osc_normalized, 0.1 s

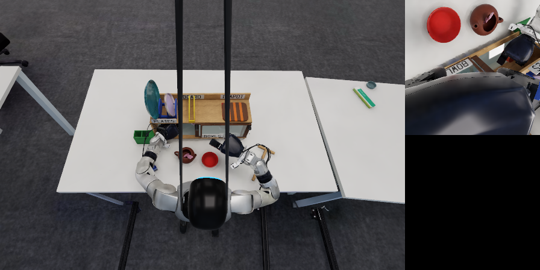R 250 -56 207, 37 48 -80, 6 84 53, 70, tips -22 40 120, -25 124 120, -53 46 56. L 430 203 60, 77 33 -54, 39 -92 -2, 73, tips 15 42 125, 18 131 123, 51 52 62. Camera -139 14 1049, 46 0 -89, 4 -100 2

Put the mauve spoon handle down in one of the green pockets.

[0.005, 0.106, -0.094, 0.057, 0.144, -0.027, -0.01, 0.003, 0.027, 0.001, 0.005, -0.022, 0.001, 0.000, 0.000, 0.000, -0.023, -0.008, 0.009, 0.000, 0.000, 0.000, -0.70, 0.000, 0.000, 0.000, 0.000, 0.000, 0.000, 0.000, 0.000, 0.000]
